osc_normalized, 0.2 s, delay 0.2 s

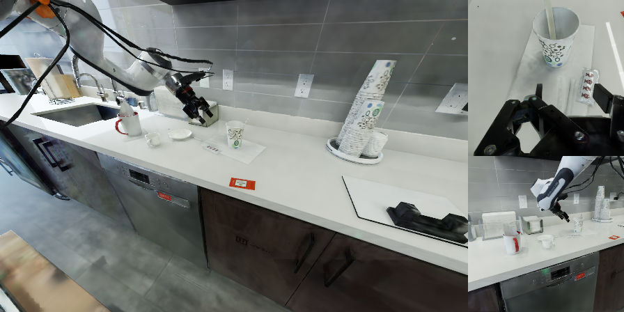R 748 -71 124, 12 -70 -70, -99 -6 -11, 72. Camera 162 -456 359, 78 32 -53, 40 -91 4

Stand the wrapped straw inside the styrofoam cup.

[-0.007, 0.123, -0.096, 0.218, 0.008, -0.086, -0.65]
